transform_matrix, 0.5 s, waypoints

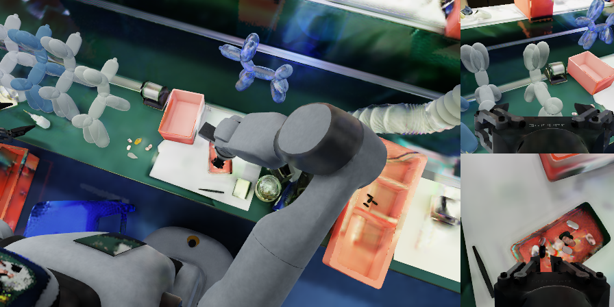R 414 -67 26, 4 16 -99, 98 -21 0, 17. L 296 463 275, 75 -29 -60, -37 -93 -2, 102. Camera 144 -198 966, 31 11 -94, 33 -95 0
right matrix: 0.205 0.978 0.036 0.414 0.965 -0.208 0.160 -0.067 0.164 0.002 -0.987 0.026; gripper: 0.017
left matrix: 0.549 -0.372 0.749 0.296 -0.234 -0.928 -0.289 0.463 0.802 -0.017 -0.597 0.275; gripper: 0.102

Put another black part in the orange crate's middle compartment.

right matrix: 0.208 0.977 0.036 0.415 0.963 -0.211 0.167 -0.064 0.171 0.000 -0.985 0.017; gripper: 0.009
